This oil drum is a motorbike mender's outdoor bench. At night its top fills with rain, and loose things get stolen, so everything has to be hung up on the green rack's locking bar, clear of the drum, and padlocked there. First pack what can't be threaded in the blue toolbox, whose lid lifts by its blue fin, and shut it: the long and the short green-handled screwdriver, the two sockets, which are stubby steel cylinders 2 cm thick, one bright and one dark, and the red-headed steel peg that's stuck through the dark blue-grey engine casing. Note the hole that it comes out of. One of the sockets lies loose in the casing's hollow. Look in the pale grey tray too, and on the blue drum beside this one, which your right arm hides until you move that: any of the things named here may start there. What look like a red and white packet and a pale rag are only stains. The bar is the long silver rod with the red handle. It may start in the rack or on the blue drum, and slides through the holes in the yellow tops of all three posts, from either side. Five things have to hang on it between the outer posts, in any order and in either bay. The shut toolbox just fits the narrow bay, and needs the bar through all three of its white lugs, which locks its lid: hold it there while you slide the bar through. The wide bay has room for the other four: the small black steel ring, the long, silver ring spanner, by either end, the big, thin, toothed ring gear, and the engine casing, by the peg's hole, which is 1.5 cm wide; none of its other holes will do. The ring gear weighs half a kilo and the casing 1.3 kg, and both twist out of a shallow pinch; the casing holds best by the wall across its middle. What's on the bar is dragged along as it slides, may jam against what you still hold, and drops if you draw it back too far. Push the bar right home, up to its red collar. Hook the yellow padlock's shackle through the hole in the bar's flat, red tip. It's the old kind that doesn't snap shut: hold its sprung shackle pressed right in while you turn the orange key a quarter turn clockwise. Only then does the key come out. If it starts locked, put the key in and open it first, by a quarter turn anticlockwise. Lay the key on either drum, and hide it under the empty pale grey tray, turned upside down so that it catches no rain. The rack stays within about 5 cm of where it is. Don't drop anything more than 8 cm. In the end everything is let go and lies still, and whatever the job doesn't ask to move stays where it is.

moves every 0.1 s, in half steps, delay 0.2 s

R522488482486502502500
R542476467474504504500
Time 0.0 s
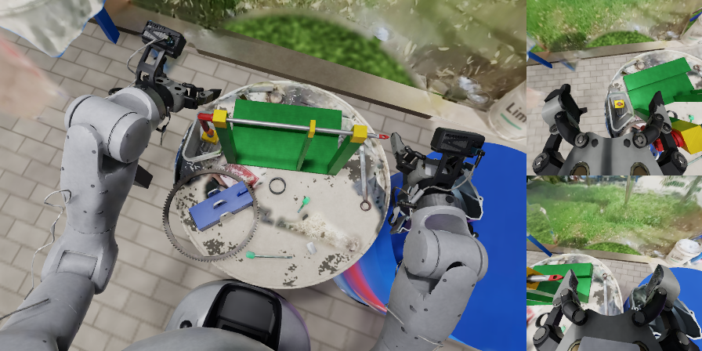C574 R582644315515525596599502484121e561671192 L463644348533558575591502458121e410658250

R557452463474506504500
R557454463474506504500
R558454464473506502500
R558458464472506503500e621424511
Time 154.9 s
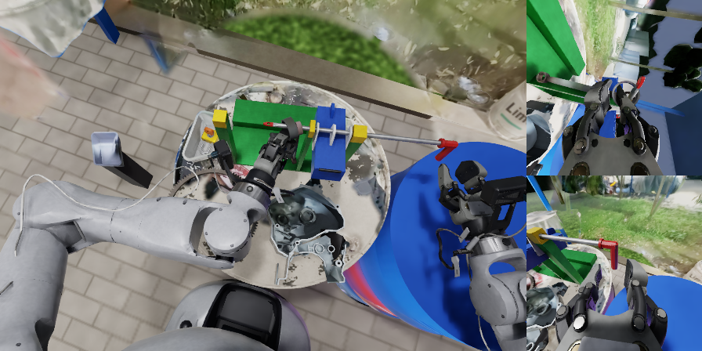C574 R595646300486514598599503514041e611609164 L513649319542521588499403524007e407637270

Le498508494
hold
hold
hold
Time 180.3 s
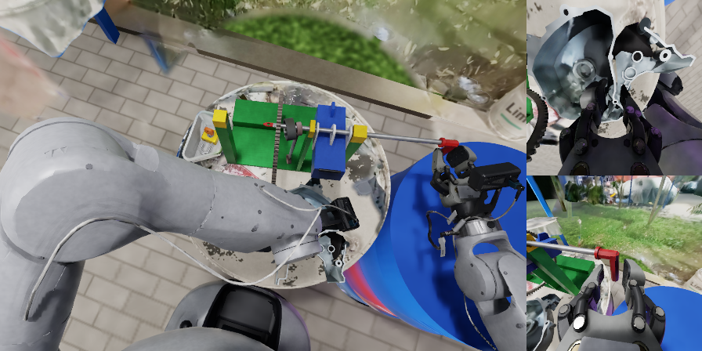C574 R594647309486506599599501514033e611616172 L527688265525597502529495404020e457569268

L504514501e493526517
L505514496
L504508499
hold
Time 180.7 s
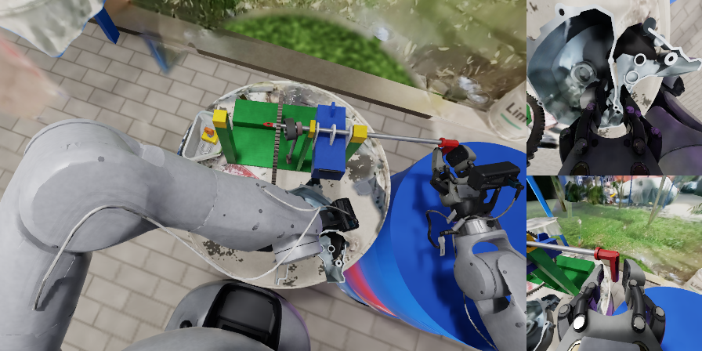C574 R594647309486506599599501514033e611616173 L528692265525597503528495404020e457572270

hold
hold
hold
R500500500500500500468 L502500499502500499480
R500500500500500500468 L502500499500500500480
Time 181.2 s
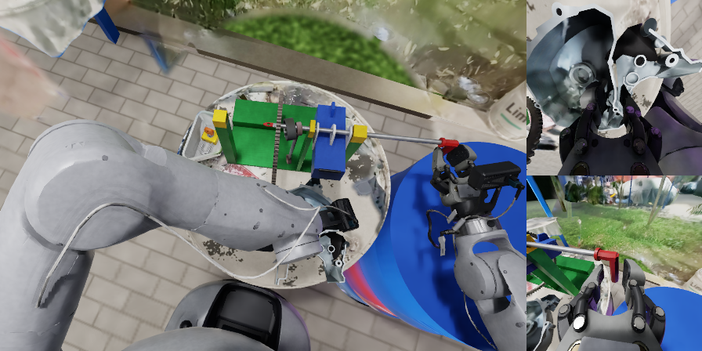C574 R594647309486506599599501514033e611616173 L528692265525597503529495404020e458573270

R500500500500500500481 L499498498500500500491
R498500501500500500486 L499498498500500500494
R498500501500500500486 L499500498500500500494
R500500500501500502486 L497500499500500500494
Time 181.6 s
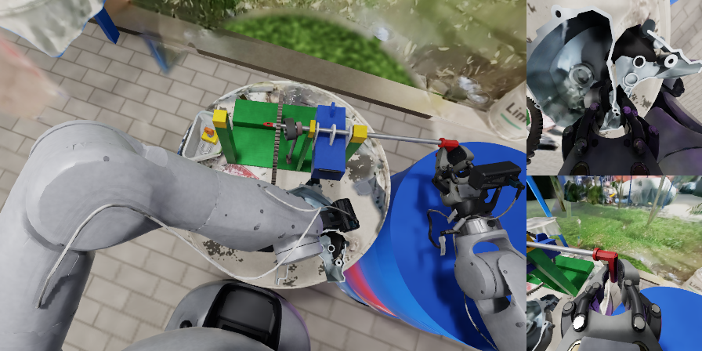C574 R594647309487506599599501513015e611616173 L528692265525597503529496404007e458572270

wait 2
L502484493
L505470490
L508472493
L515470499
L511468501e483494506
L515466499e482496508
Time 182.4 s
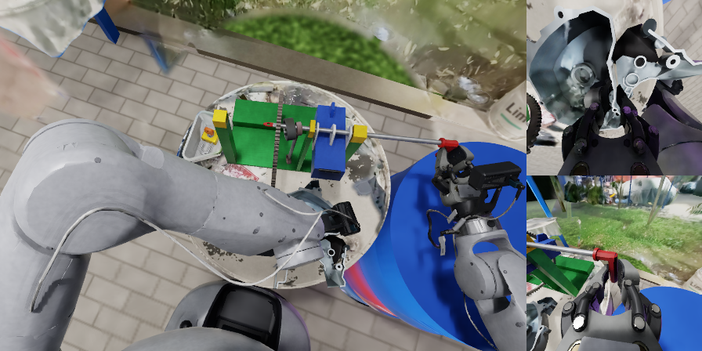C574 R594647309487506599599501513015e611616173 L527689263524597502528495404007e457571269

L515476501
L511480501
L509478501
L511474503
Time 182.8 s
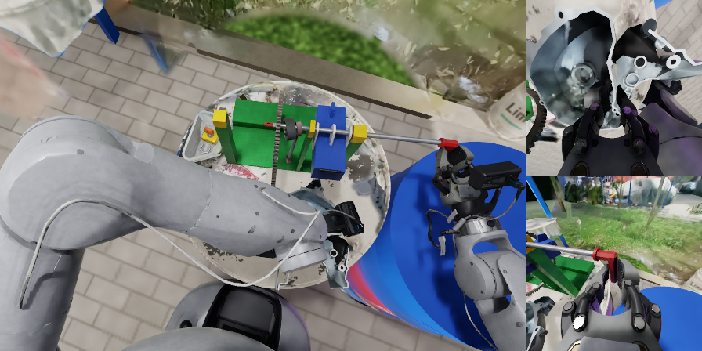C574 R594647309487506599599502513015e611616173 L528686262524597502528495404007e455570270

L513474502
L512474505
L509478503
L510484505
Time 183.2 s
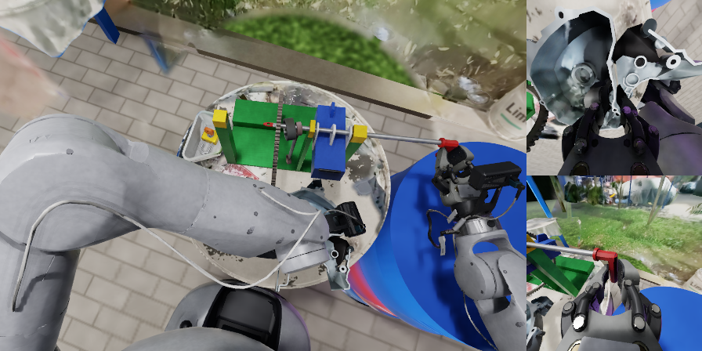C574 R594647309487506599599502513015e611616173 L528683262524597502528495404007e454569270

L510488505e493502504
L510488505
L510490505
L509490503
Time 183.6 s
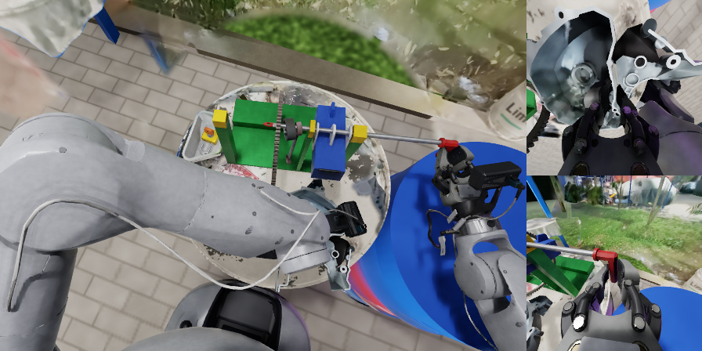C574 R594647309487506599599502513015e611616173 L528682262524597503528496404007e453568270

L510490505
L510490505
L510490505
L507472496489492491494
L503456489476484485494
L499452485471482482494
L499454484471482482494
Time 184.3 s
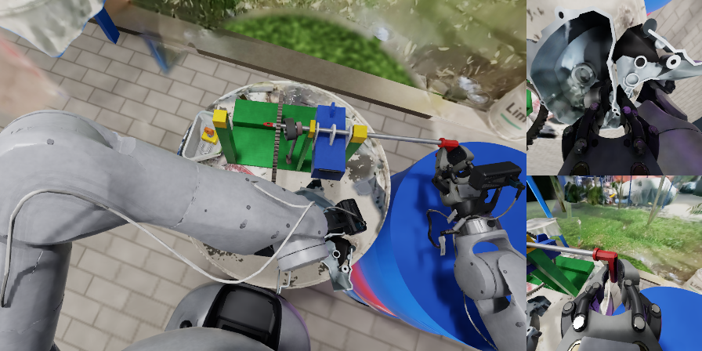C574 R594647309487506599599502513015e611616173 L528678261528596496533486407007e448569272

L501452483471482482494
L499450484469482483494
L498450482469482483494e427526522
L500450481471482482494e428530519
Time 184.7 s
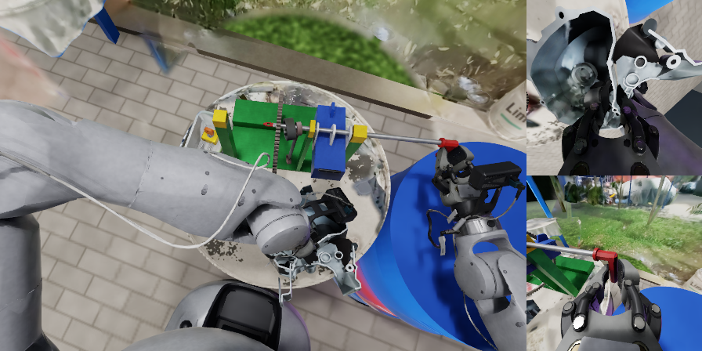C574 R594647309487506599599502513015e611616173 L526670257539590481543463417007e435571277

L500450479469484483494
L500448479469484481494
L498448482470482480494
L498448482470482480494
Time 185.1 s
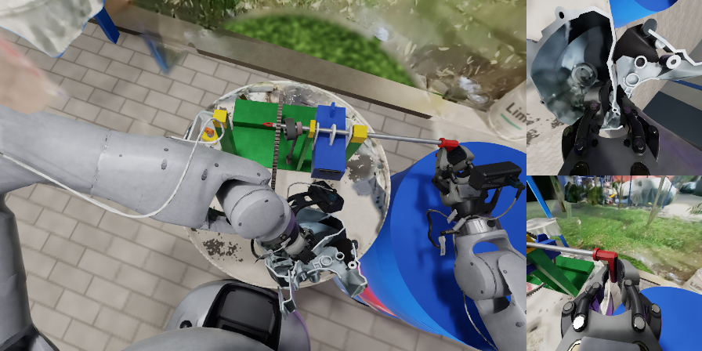C574 R594647309487506599599502513015e611616173 L525662254552579468547443433007e421576280

L500448479469482481494
L500446479469482483494
L498446480471484482494
L498444480470484480494e441538494
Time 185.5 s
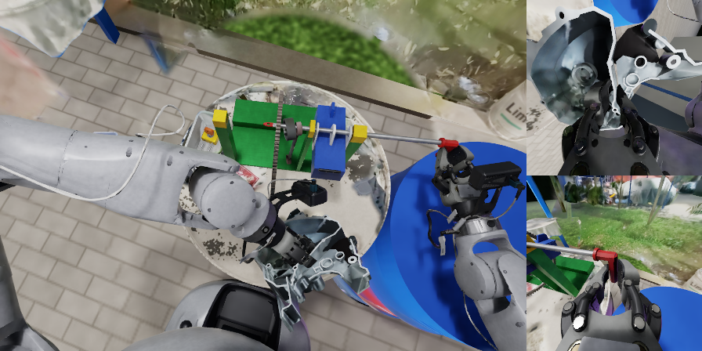C574 R594647309487506599599502513015e611616173 L523653250565566461549425454007e409581279

L493448483470482478494e437542489
L489450487472480478494
L482456491474478479494
L475460495476478478494
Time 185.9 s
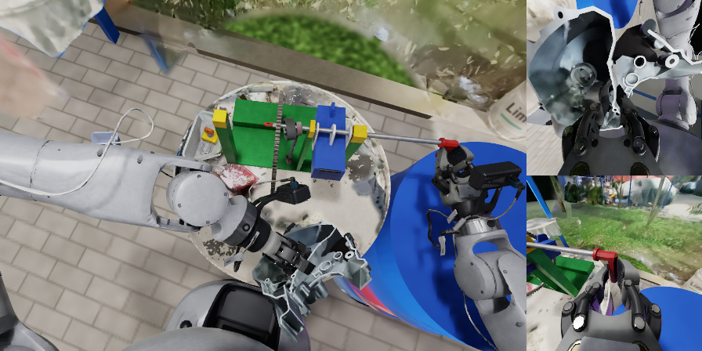C574 R594647309487506599599502513015e611616173 L521645248577549460543413477007e397587277

L464472505480476477494
L454484515484472478494
L445498524491472480494
L442506527496474482494
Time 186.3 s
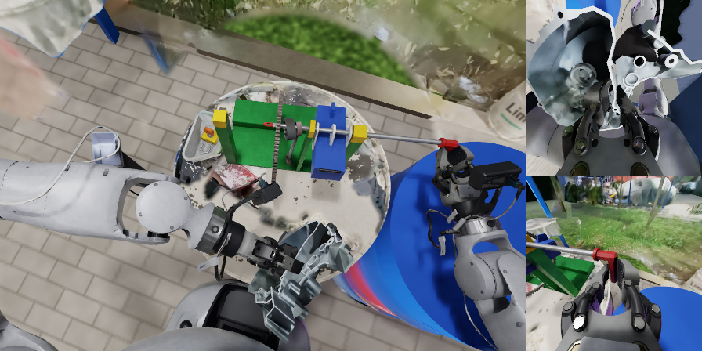C574 R594647309487506599599502513015e611616173 L514641250590533470533406496007e383593270

L453508524499480485494
L456508525501482485494e449526445
L450510527503480484494e451524438
L451510531502478487494
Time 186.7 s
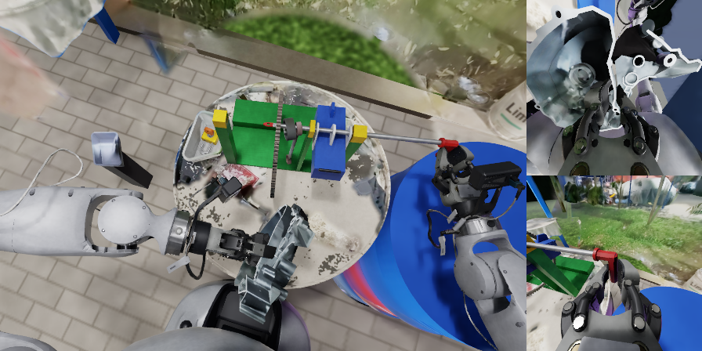C574 R594647309487506599599502513015e611616173 L503645257596524485524403499007e370598258

L450510529502478487494
L450510527503478484494
L454512527504480486494
L471504516501488491494
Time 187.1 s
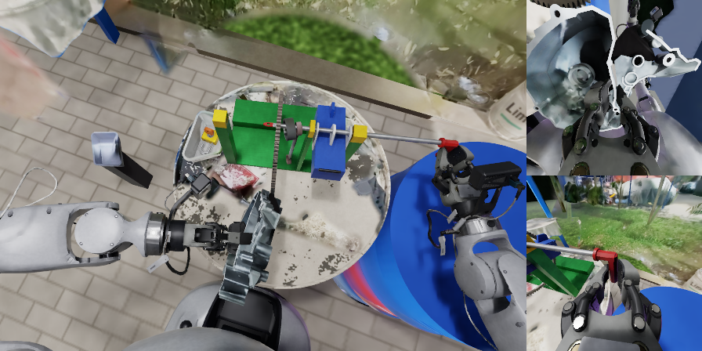C574 R594647309487506599599502513015e611616173 L492649264599516502516401499007e362601248

L478498511501492491494
L480494511503492489494
L480498515503490491494
L482496510501492491494
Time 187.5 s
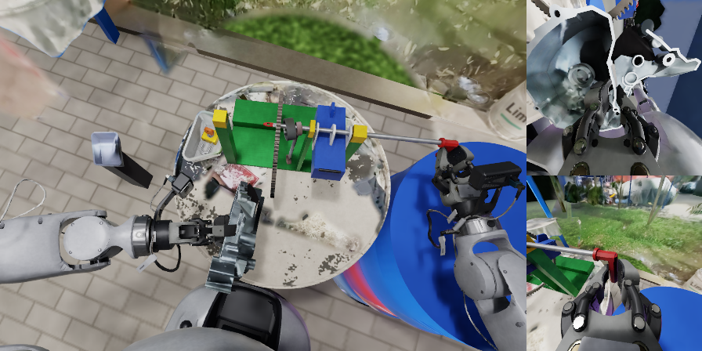C574 R594647309487506599599502513015e611616173 L485653268599512511513401499007e360601243

L487492506501494491494
L491492505502496493494
L493490504502496493494
L495488504502496493494
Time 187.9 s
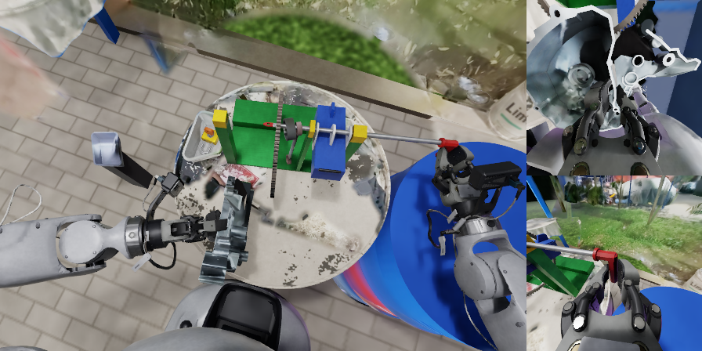C574 R594647309487506599599502513015e611616173 L481655270598510516511401499007e359601241

L495488504502496493494
L495488504502498493494
L498486501502498493494
L503484497502500493494
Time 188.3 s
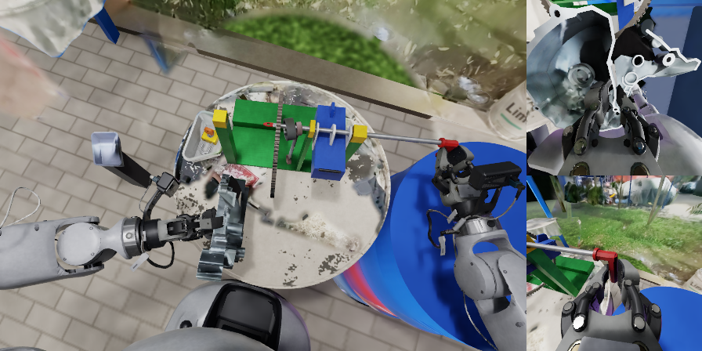C574 R594647309487506599599502513015e611616173 L479656272598509520510400498007e358601240

L505482496500502494494
L505482496500502494494
L505482496503502495494
L506482498503502495494
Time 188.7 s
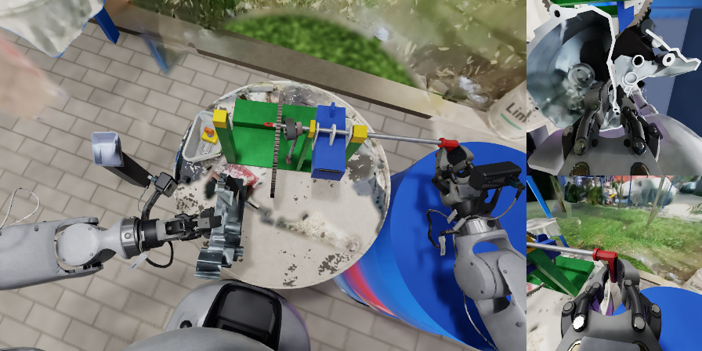C574 R594647309487506599599502513015e611616173 L479656272598509520509400499007e358601240

L506482498502500493494
L508482498502500493494
L507482496
L507484496
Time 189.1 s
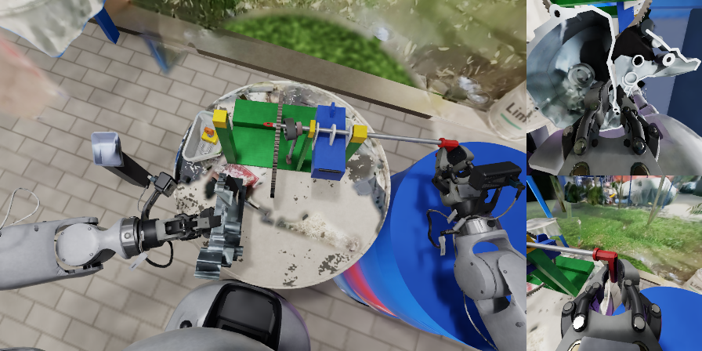C574 R594647309487506599599502513015e611616173 L479656272597508521509400498007e358601240

L507482496
L507482496
L518486522501502491494
L528490548502502487494
L532490561504502486494
L534490560504502486494
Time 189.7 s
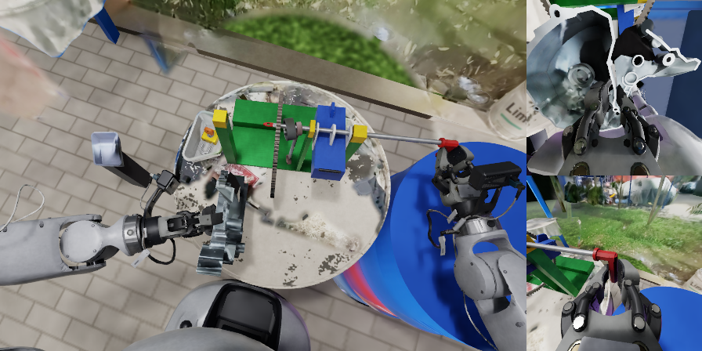C574 R594647309487506599599502513015e611616173 L481657277598506521506400499007e361603245

L534490558504504486494
L531490557502504487494
L526490553503502489494e527524531
L522488550503500491494e521526520
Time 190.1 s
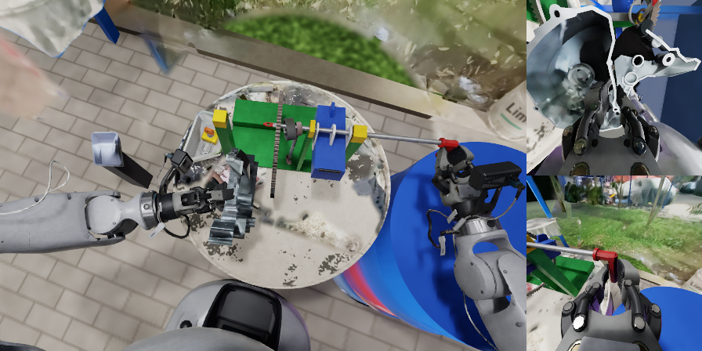C574 R594647309487506599599502513015e611616173 L486659290598500520500400498007e368606256

L517488545501500491494
L515488541502502493494
L512482523504502492494
L511478520504500492494
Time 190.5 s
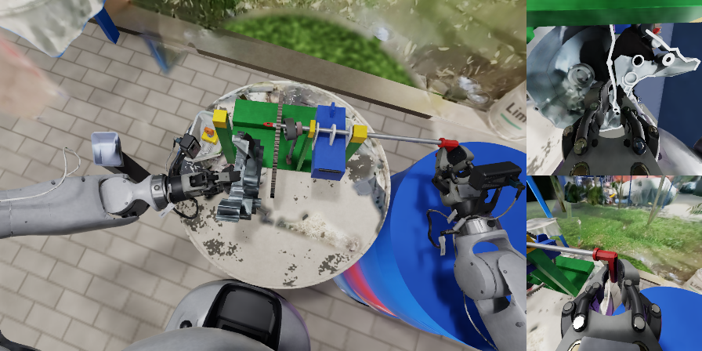C574 R594647309487506599599502513015e611616173 L488661299598499520499400499007e373610261

L511480522502502493494e505514503
L510482524502502493494e504516501
L507480517504500492494
L508480512503500495494
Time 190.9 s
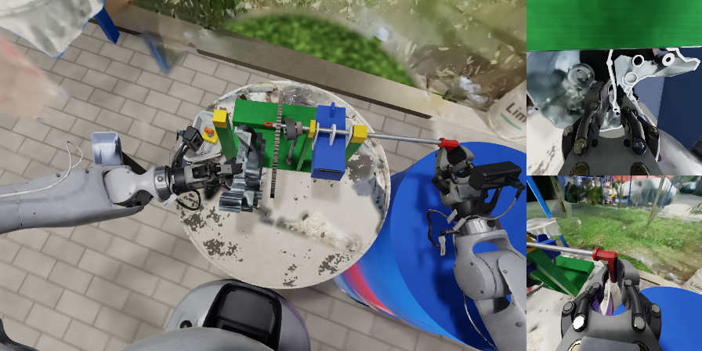C574 R594647309487506599599502513015e611616173 L489662303598498520498400499007e374611262

L510478511503500495494
L509478516504500494494
L510478518504502492494
L510476518502502493494e504514501
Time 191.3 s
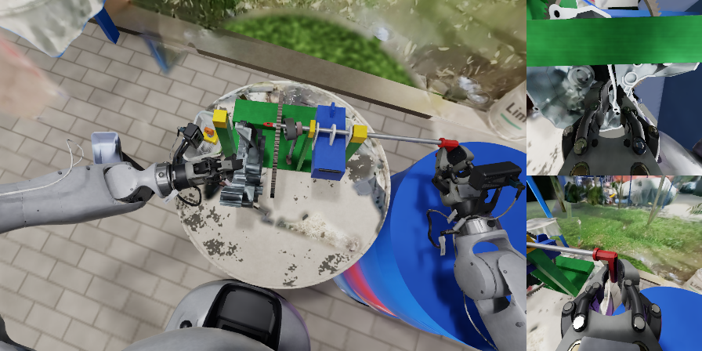C574 R594647309487506599599502513015e611616173 L489663305598499520499400498007e375613262

L511474513504500492494e501514496
L507476508504500492494
L506480504503500495494
L507476502502500493494
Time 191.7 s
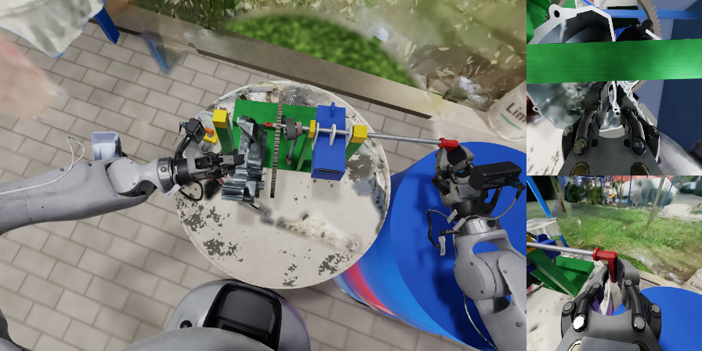C574 R594647309487506599599502513015e611616173 L489663308598498520498400498007e376614262

L507476502502500493494
L507476502502500493494
L508474499502500493494
L508474499504500492494
L506476500504502494494
L507476502503502495494
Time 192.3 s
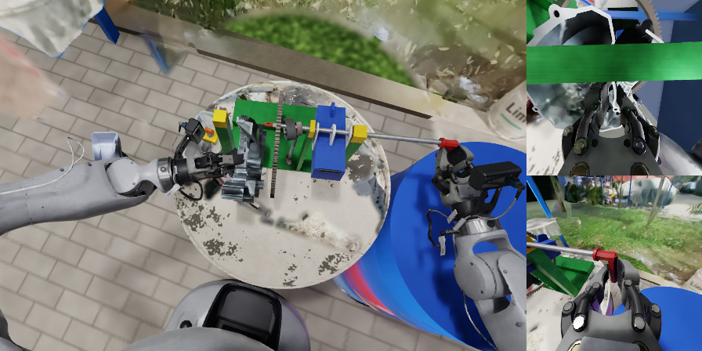C574 R594647309487506599599502513015e611616173 L489663308598498520498400498007e376615262

L508476504502500493494
L506474504502500493494
L506474504504500492494
L507474502504500494494
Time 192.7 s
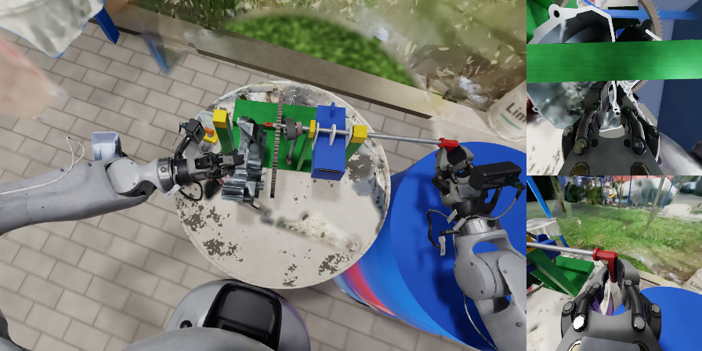C574 R594647309487506599599502513015e611616173 L489663308598498520498400499007e376615262

L507474502504500494494
L507474502502502493494
L507476502502500493494
L508476504504500494494
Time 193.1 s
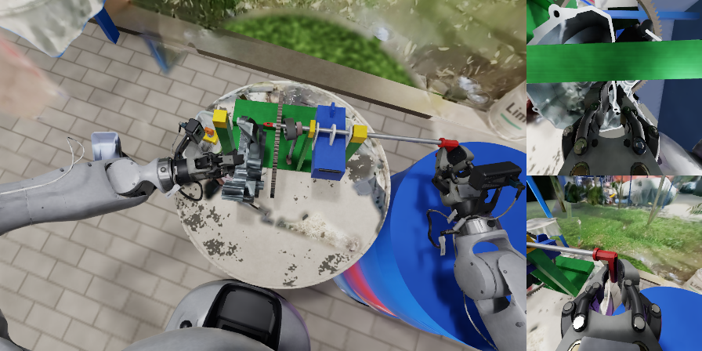C574 R594647309487506599599502513015e611616173 L489663307598498519498400499007e375615262

L509474501504500494494
L508474499502502493494
L507474502502502493494
L507476502504500494494
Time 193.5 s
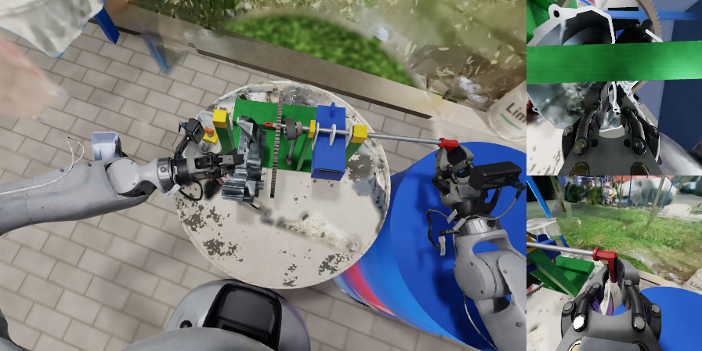C574 R594647309487506599599502513015e611616173 L489663308598498520498400499007e375615262

L508476504504500494494
L507474502502500493494
L507474502502502493494
L507474502502502493494
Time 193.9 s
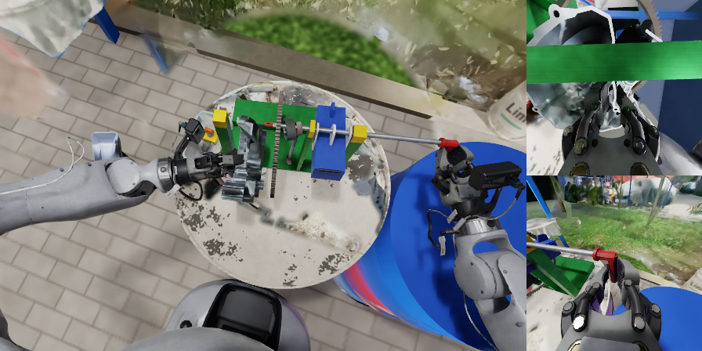C574 R594647309487506599599502513015e611616173 L489663308598498520499400498007e376615262

L507476502504500492494
L508474504504500494494
L507476502503500495494
L509476501502500493494
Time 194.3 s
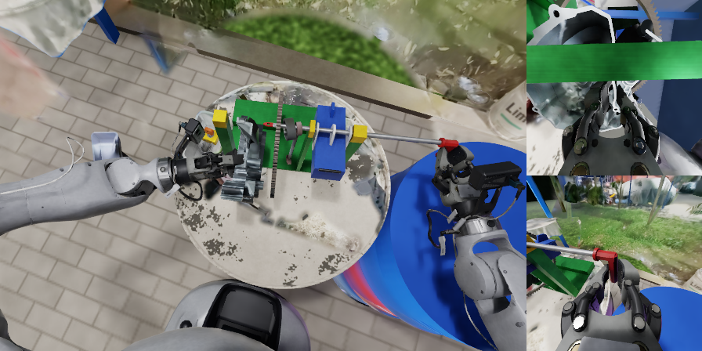C574 R594647309487506599599502513015e611616173 L489663308598498520498400498007e376615262

L509474501504500492494
L507474502504500492494
L506476500502502493494
L506476500502502493494
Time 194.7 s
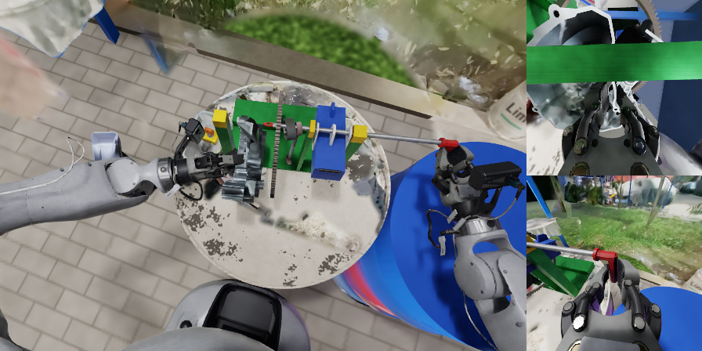C574 R594647309487506599599502513015e611616173 L489663308598498520498400498007e376615262

L507476502503500495494
L508476504503500495494
L507476502504500494494
L507474502504500492494
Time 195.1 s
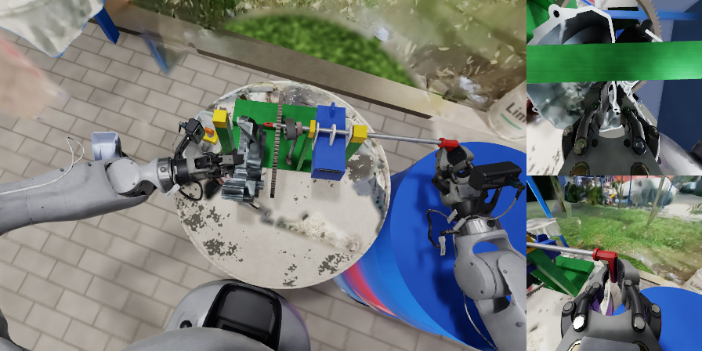C574 R594647309487506599599502513015e611616173 L489663308598498520499400499007e376615262

L507474502502502493494
L507474502502502493494
L507476502504500494494
L508476504504500494494
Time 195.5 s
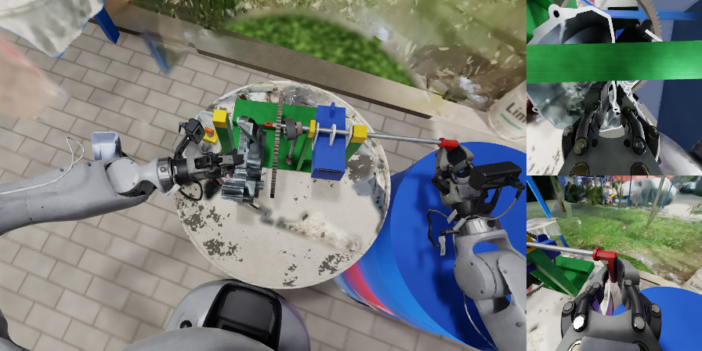C574 R594647309487506599599502513015e611616173 L489663307598498519498400499007e375615262

L509474501502500493494
L509474501502500493494
L509474501502502493494
L507476502502502493494
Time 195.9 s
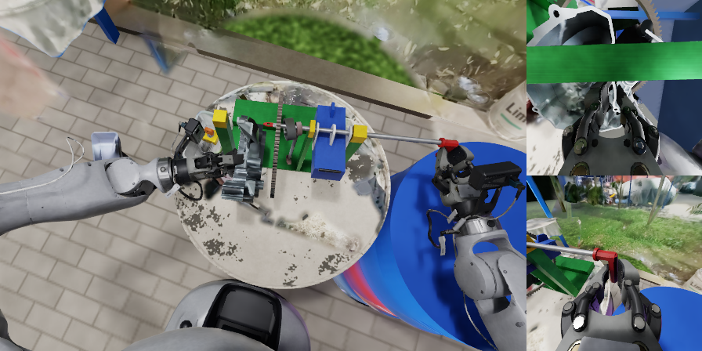C574 R594647309487506599599502513015e611616173 L489663308598498520498400498007e376615262

L507476502504500494494
L507476502504500494494
L508474499502500493494
L506474500502502493494
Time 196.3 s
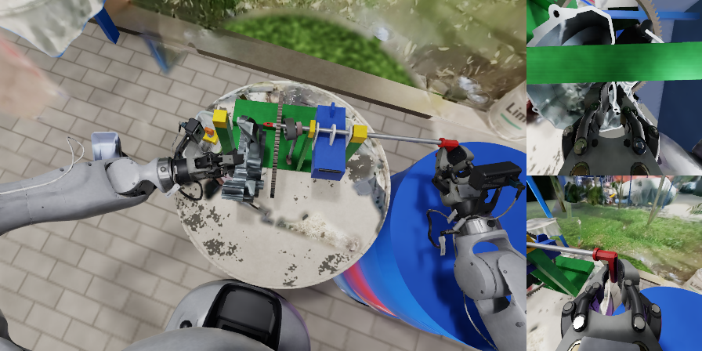C574 R594647309487506599599502513015e611616173 L489663308598498520499400498007e376615262

L507476502502502493494
L506476504504500494494
L508474504504500494494
L507474502502500493494
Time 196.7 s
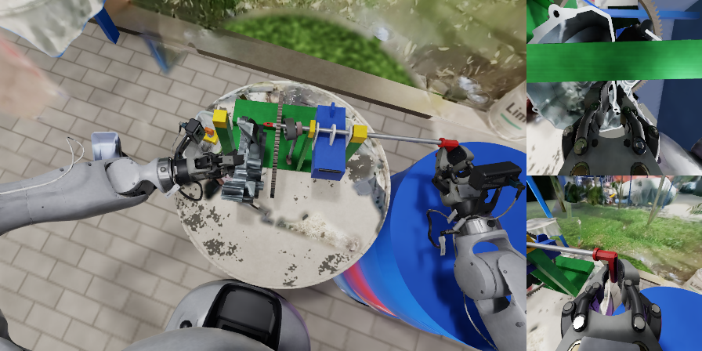C574 R594647309487506599599502513015e611616173 L489663308598498520499400498007e376615262

L507474502502500493494
L506476500502500493494
L508476499504502494494
L506476500504502494494
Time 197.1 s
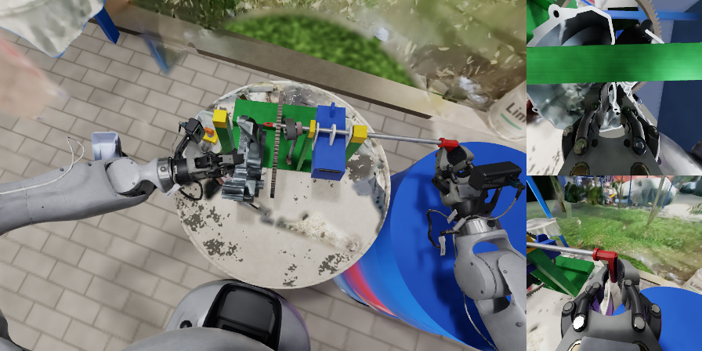C574 R594647309487506599599502513015e611616173 L489663308598498520498400499007e376615262

L507476502502500493494
L508476504502500493494
L507476502502500493494
L507476502504500494494
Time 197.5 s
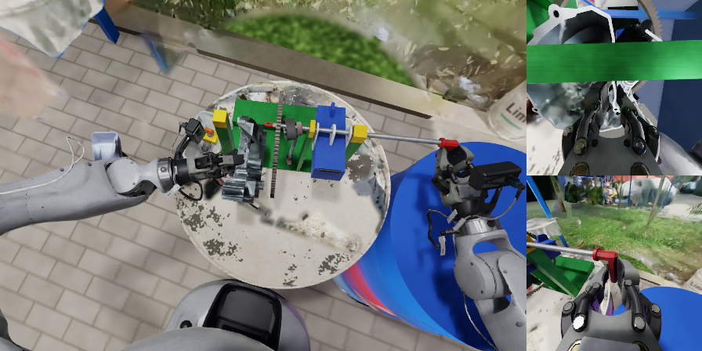C574 R594647309487506599599502513015e611616173 L489663308598498520498400499007e376615262

L507476502504500494494
L506474500502502493494
L506474500502502493494
L507476502502500493494
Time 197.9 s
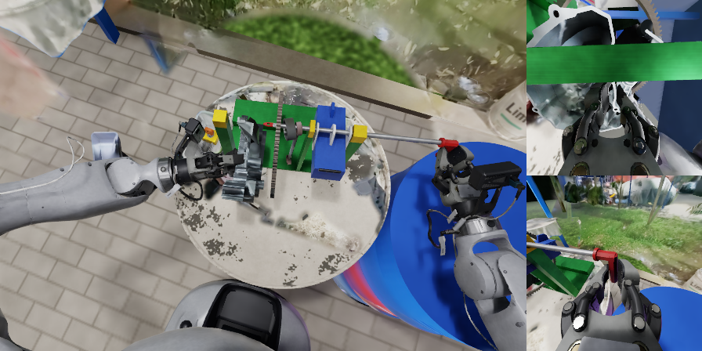C574 R594647309487506599599502513015e611616173 L489663308598498520498400498007e376615262

L506476504504500494494
L505476503504500494494
L507476502502500493494
L508474504502500493494
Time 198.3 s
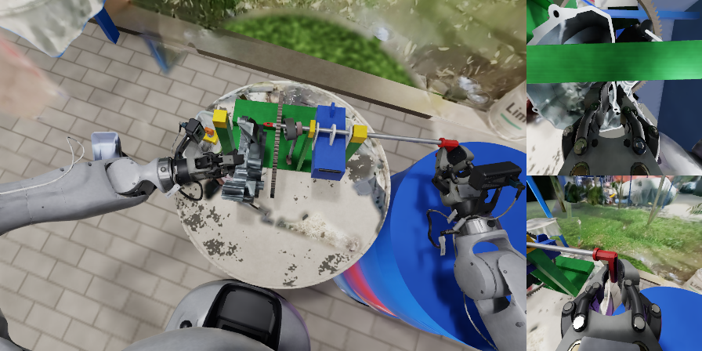C574 R594647309487506599599502513015e611616173 L489663308598498519499400498007e376615262

L507476502502500493494
L506476500504500494494
L506476500504502494494
L506476500502502493494
